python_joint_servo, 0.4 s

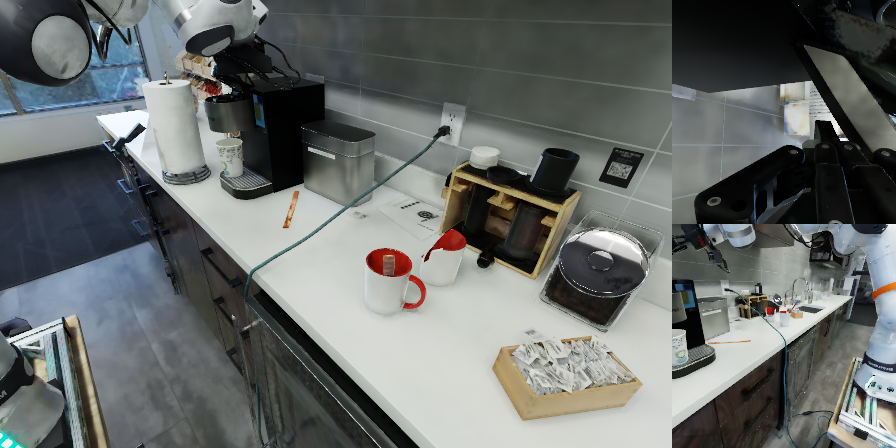R joints -5 26 42 -85 35 155 -63, 707 455 400, 40 77 -49, -88 47 1, 0. Camera 226 -571 527, 53 65 -54, 78 -63 1
arm.servo_j([-0.083, 0.453, 0.739, -1.485, 0.615, 2.704, -1.096])
arm.gripper.move(0.000)

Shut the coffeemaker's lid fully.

arm.servo_j([-0.188, 0.343, 0.846, -1.704, 0.780, 2.801, -1.232])
